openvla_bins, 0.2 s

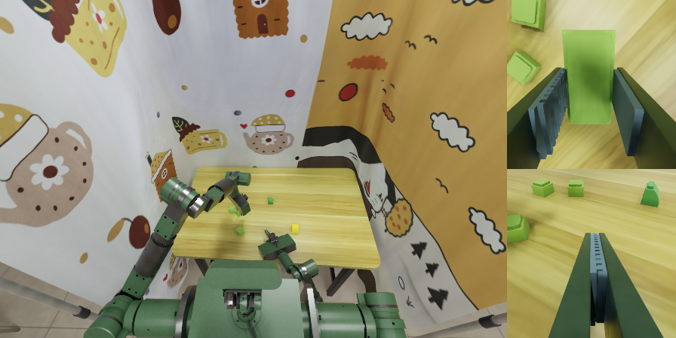R 66 315 1111, -34 -32 88, 92 -30 24, 0. L -65 211 1146, 12 62 77, 60 57 -56, 31. Camera 1094, -3 -68 -73

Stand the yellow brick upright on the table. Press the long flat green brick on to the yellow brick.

128 129 128 128 128 128 0 128 128 128 128 128 128 0
